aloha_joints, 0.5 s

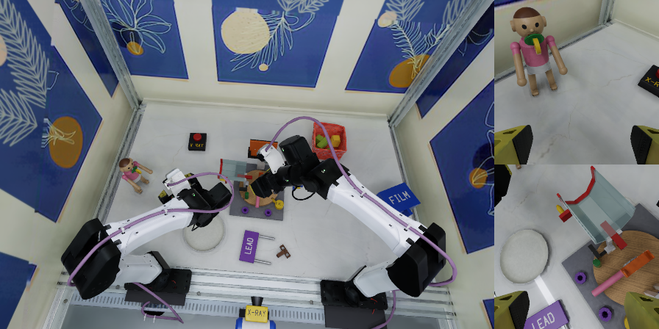R joints 43 88 78 -41 -17 1, 274 9 218, 25 62 -74, 77 -60 -23, 66. L joints -43 73 44 -54 -67 -86, 259 279 167, 66 64 -39, 71 -70 6, 69. Camera -119 40 946, 52 2 -85, 7 -100 2
[-0.753, 1.279, 0.766, -0.935, -1.166, -1.502, 0.74, 0.748, 1.534, 1.356, -0.707, -0.290, 0.014, 0.71]

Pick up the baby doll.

[-0.429, 1.244, 0.789, -0.729, -1.118, -1.169, 0.76, 0.675, 1.519, 1.344, -0.625, -0.569, -0.231, 0.71]
